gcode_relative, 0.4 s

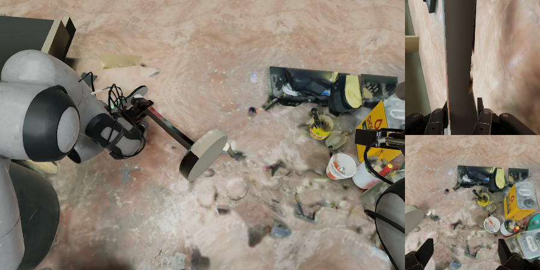R 356 -358 528, 50 0 -87, 2 -100 1, 89. L 623 204 103, 74 -41 -53, -42 33 -84, 38. Camera 73 -29 1084, 42 3 -91, 7 -100 0

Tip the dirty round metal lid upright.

T2 G91 G1 X24.5 Y-49.6 Z36.9 A6.7 B-5.1 C-11.3 S0.0
